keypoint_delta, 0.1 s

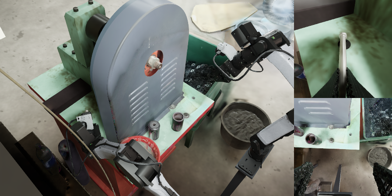R 309 703 704, -34 89 30, 67 1 74, 94. L -278 981 632, -22 48 85, 96 -1 26, 12. Camera 1006, 0 78 63, 100 0 0

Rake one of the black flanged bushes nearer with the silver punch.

R500500500 L507494477494503495516503502
